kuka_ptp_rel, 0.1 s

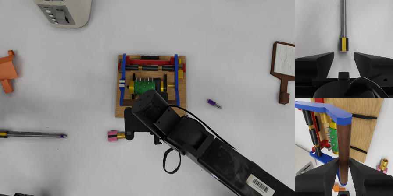R joints 51 96 78 -41 13 -48, 301 -3 124, 49 25 -84, -86 -1 -51, 19. L joints 51 114 86 -85 18 -34, 218 484 53, 0 -48 -88, -100 1 0, 41. Camera 160 5 759, 24 0 -97, 2 -100 0

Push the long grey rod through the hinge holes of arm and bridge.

R: PTP_REL {A1 0.03, A2 0.09, A3 -0.62, A4 0.66, A5 0.05, A6 0.01}
R: GRIP(0.0)
L: GRIP(42.3)
